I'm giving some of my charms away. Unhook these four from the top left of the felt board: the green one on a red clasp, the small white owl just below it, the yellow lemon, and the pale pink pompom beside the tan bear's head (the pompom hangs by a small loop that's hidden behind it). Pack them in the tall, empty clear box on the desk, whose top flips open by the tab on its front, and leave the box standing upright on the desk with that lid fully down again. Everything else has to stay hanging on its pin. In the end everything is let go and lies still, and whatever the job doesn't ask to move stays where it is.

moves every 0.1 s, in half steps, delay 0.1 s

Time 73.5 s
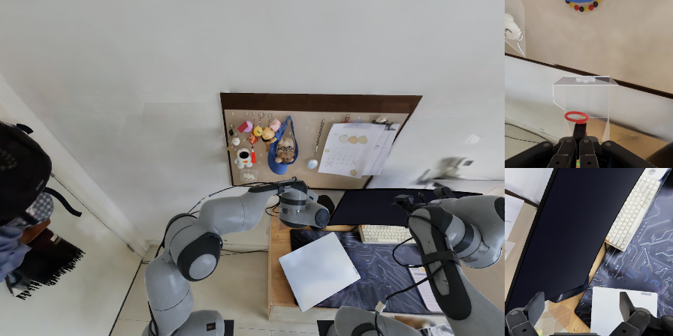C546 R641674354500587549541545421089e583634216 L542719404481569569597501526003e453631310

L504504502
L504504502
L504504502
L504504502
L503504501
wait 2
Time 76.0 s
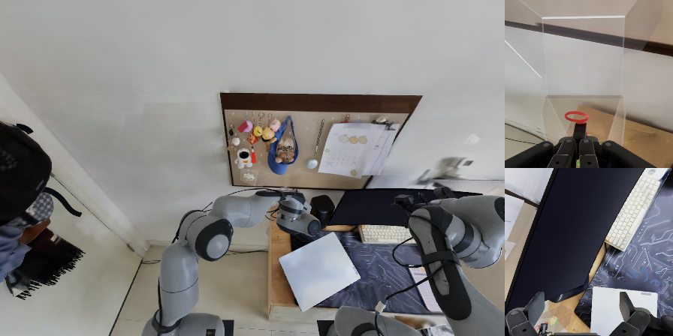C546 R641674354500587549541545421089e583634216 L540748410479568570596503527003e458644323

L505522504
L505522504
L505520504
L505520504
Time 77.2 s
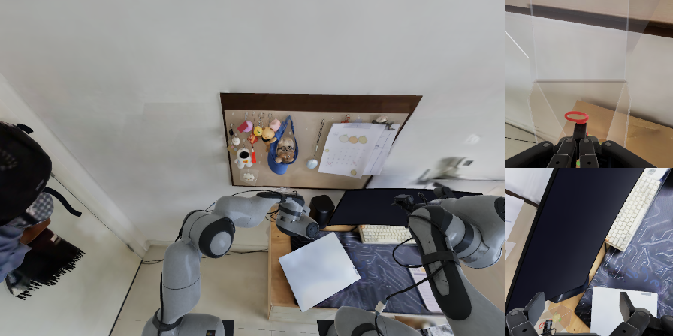C546 R641674354500587549541545421089e583634216 L541754410480569570596502526003e459647326

L501500502499502498533
L501500502499502498533
L500498500499502498532
L500498500499502498520
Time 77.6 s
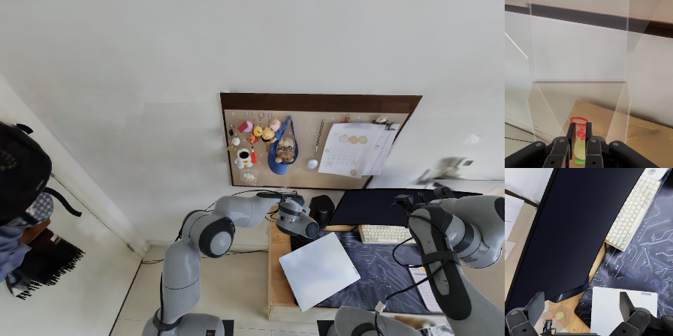C546 R641674354500587549541545421089e583634216 L541754411480569570596501526028e459647326

L500498500499502498507
hold
hold
L496498500
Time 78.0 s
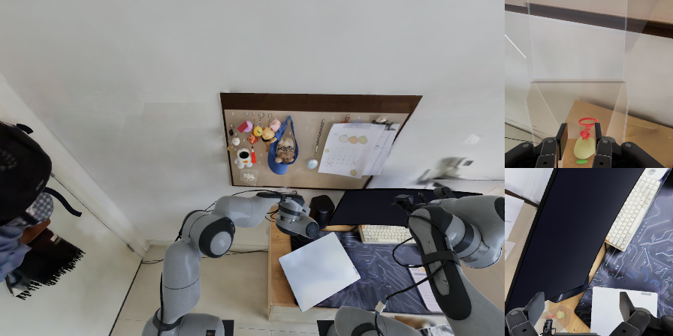C546 R641674354500587549541545421089e583634216 L542754411481569570597501526036e459647326

L496498500
L496498500
L496498500
L496496500
L495496499
L495496499
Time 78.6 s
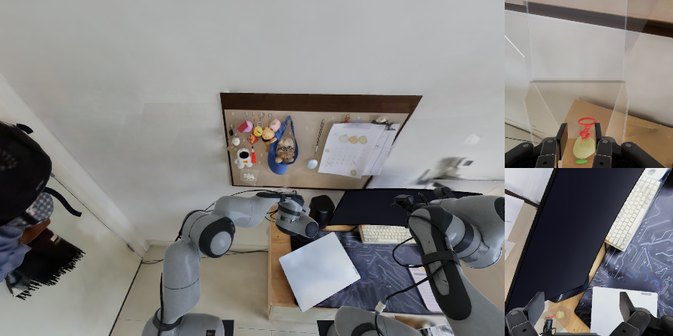C546 R641674354500587549541545421089e583634216 L542755411481569569597501526036e458647326

L495496499
L495496499
L495496499
L495496499
L495496499
L496496498
L496496498
L496496498
L496496498
L496496498
L496496498
L495496496
L497498495
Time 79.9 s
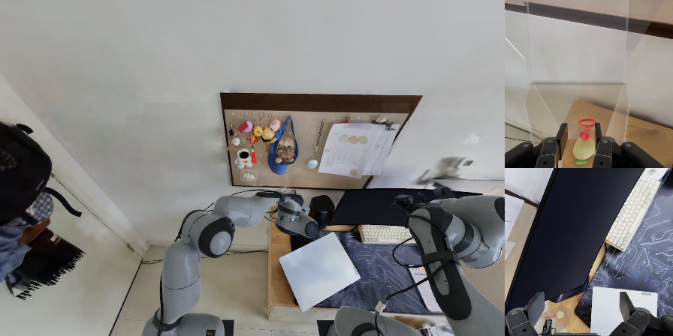C546 R641674354500587549541545421089e583634216 L541754411481569569597500526036e458647326

L498498497
hold
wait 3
L502472492
L503444489
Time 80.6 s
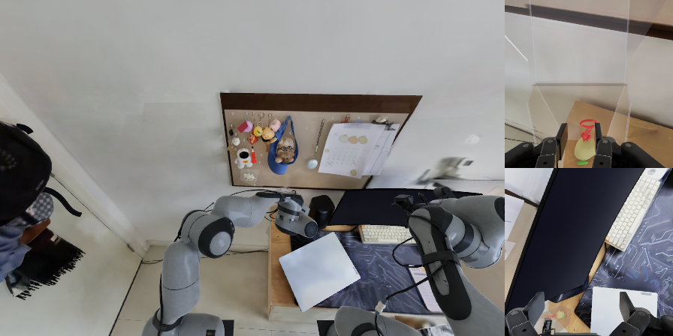C546 R641674354500587549541545421089e583634216 L541754411481569570597501525036e458645325

L504412479
L503392470
L504376456
L504366444
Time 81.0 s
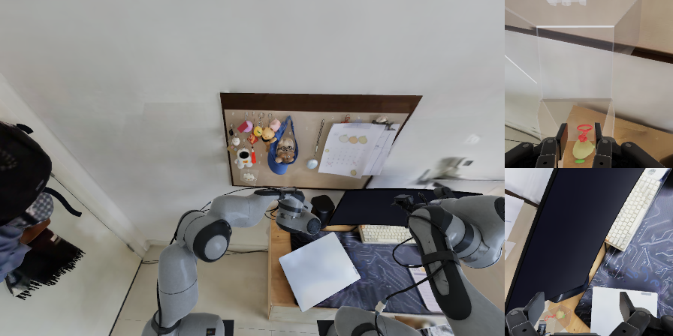C546 R641674354500587549541545421089e583634216 L544740409483570570597500524036e456640319

L494358443e495420394
L485354446500498504500e494420380
L466348462501504506500
L457346474501510506500
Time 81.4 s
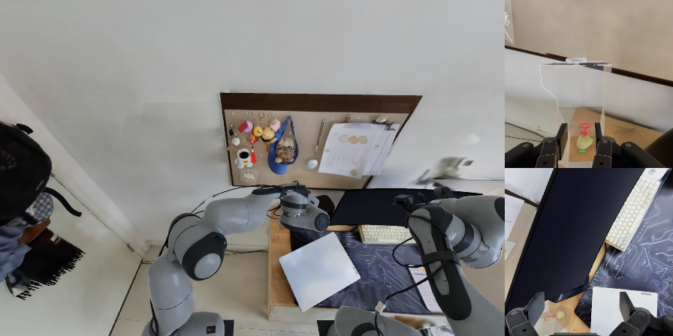C546 R641674354500587549541545421089e583634216 L545719401483570570597501523036e455630305

L445348486500514504500
L439348492500514504500
L438348497503514505500
L437342500506514506500
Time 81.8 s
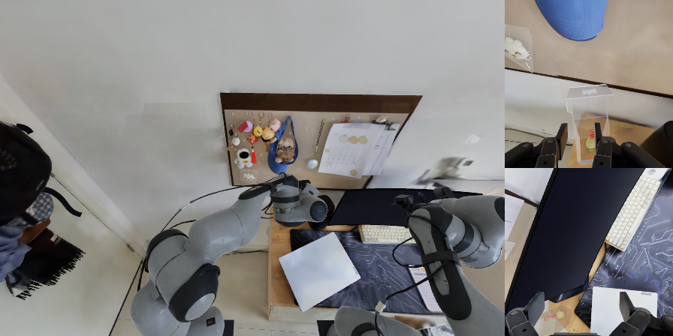C546 R641674354500587549541545421089e583634216 L538698399489572568599503513036e455621283

L440336501509512507500
L444330503509512504500
L450332506507512500500
L458338508502514499500
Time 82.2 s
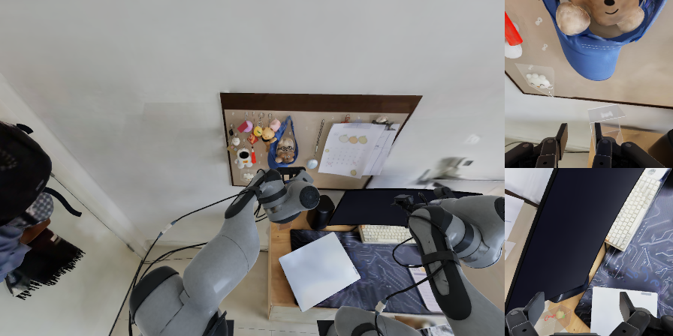C546 R641674354500587549541545421089e583634216 L528676401490569571599508507036e458620263

L464344517498514497493
L467348522495514496493
L467352527494514497491
L468354528492514498500
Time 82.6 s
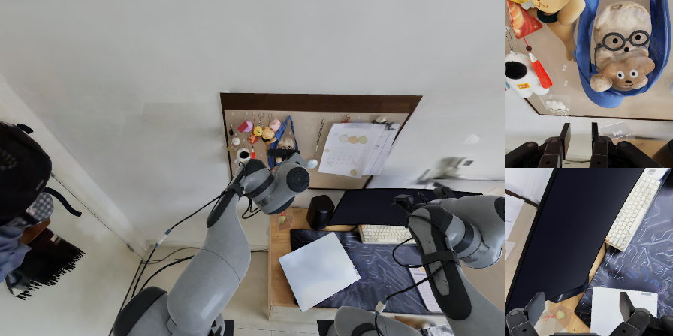C546 R641674354500587549541545421089e583634216 L520653404494567574600509500028e457620257

L469354530492514498494
L472356531491516496500
L474362539488518495494
L477366548488520495500
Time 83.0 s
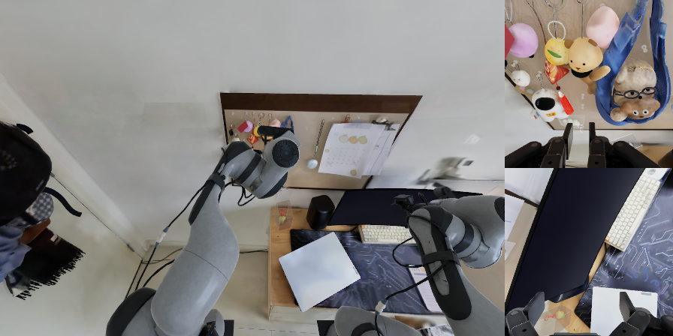C546 R641674354500587549541545421089e583634216 L511630407495566575599512495022e455619260

L482380576487520494500
L488390598486520492500
L492412628486518492500
L490426652486518492500
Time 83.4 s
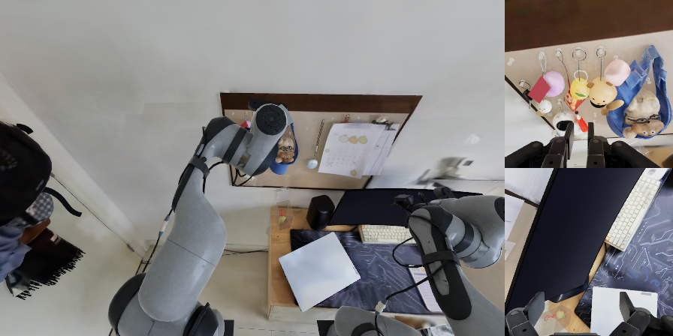C546 R641674354500587549541545421089e583634216 L505611414499567574598514489020e452619271

L501458627488514491500
L512486595488510488500
L514504559489508490500
L513506530491504493500
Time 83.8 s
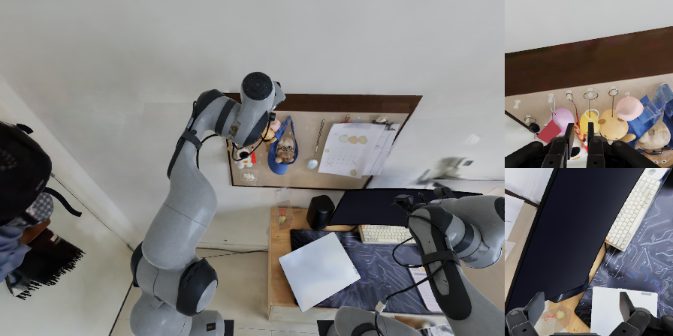C546 R641674354500587549541545421089e583634216 L503606428503569572598512484020e450622289

L510502513494502497500
L508504509494502497500
L507508512494502497500
L505512516494502497500
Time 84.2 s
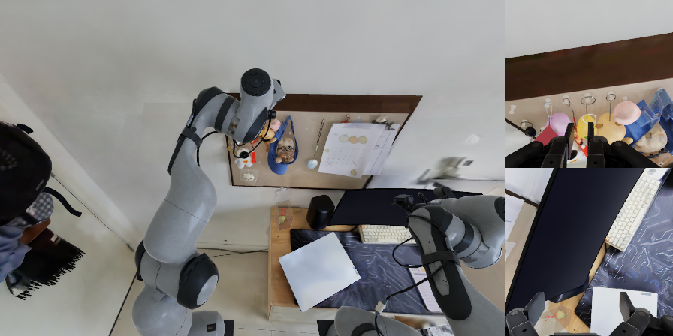C546 R641674354500587549541545421089e583634216 L504604428504569572598512483020e450622292

L503512517494502497500
L503512517494502497500
L503512517494502497500
L503512517494502497500
L503512517494502497500
L506510518
L505504516
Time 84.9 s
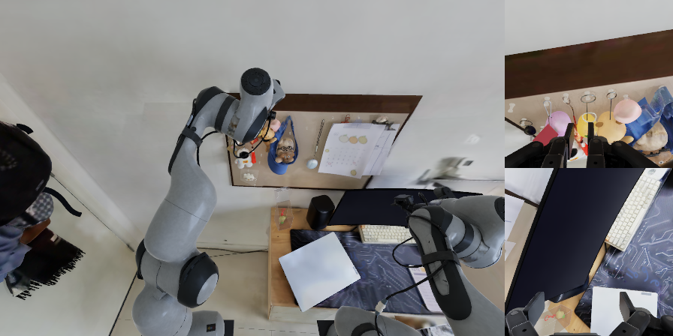C546 R641674354500587549541545421089e583634216 L504606428504571570598511483020e450623293

L504498511
L501492506
L501488502
L500488500
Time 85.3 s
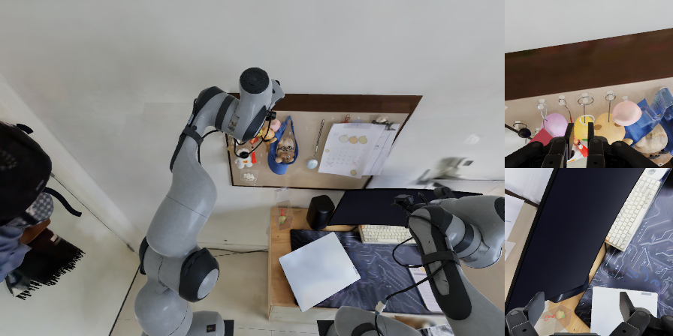C546 R641674354500587549541545421089e583634216 L505607430506571570598510482020e451624295

L498490501
L498492501
L498492501
L498492501
L498492501
L498492501
L499506517
L501520530
L503530540
